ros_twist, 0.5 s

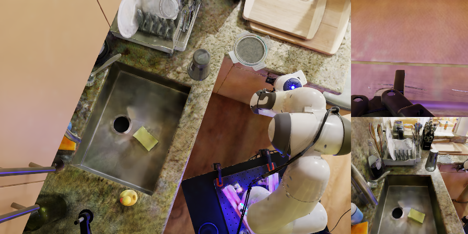R 503 -297 58, 25 -28 -93, 61 79 -7, 72. Camera 274 299 1387, 16 -4 -99, -28 -96 0

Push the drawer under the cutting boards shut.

twist: {linear: {x: -0.018, y: 0.014, z: 0.011}, angular: {x: 0.03, y: 0.03, z: 0.01}}
gripper: {position: 0.072}
